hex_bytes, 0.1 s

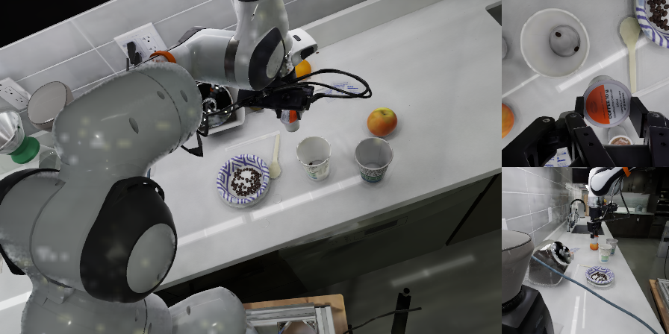R -97 735 539, 0 100 -3, -97 1 26, 48. Camera 925, -23 85 47, 97 26 0

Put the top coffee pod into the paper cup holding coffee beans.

8647A18127FA7FE862943
